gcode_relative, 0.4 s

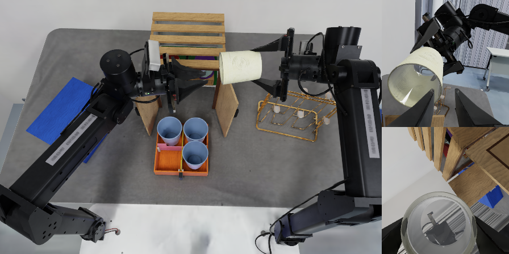R 387 -152 367, 33 87 -36, -61 -9 -79, 68. L 331 -20 387, 16 -99 -1, -98 -16 12, 22. Camera 1 1 855, 40 0 -92, 2 -100 1

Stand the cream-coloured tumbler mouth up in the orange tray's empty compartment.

T1 G91 G1 X0.5 Y5.9 Z2.8 A1.8 B1.0 C0.5 S46.4
T2 G91 G1 X-0.3 Y0.0 Z0.4 A0.0 B0.0 C0.0 S22.6
